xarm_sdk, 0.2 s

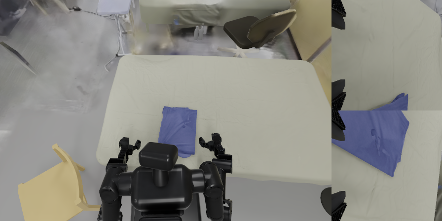R 375 -332 128, 78 21 -58, 26 -96 1, 82. L 369 236 123, 79 -11 -61, -15 -99 -2, 82. Camera -88 -34 1448, 46 0 -89, -3 -100 -2
right.set_servo_cartesian([375.1, -332.2, 127.8, 178.7, -54.2, 16.4])
right.set_gripper_position(850)
left.set_servo_cartesian([369.4, 236.1, 122.9, -178.3, -52.7, -10.2])
left.set_gripper_position(850)

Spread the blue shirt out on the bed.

right.set_servo_cartesian([378.6, -320.9, 124.4, 178.8, -52.6, 15.2])
right.set_gripper_position(443)
